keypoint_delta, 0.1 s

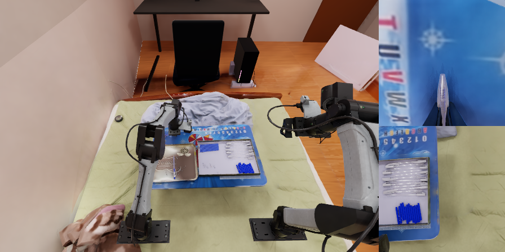R 396 492 387, 1 88 48, 100 0 -2, 98. L -97 788 607, 1 99 13, 6 13 -99, 7. Camera 804, -1 76 65, 100 2 0

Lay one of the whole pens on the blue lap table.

L499499501496502484495498518
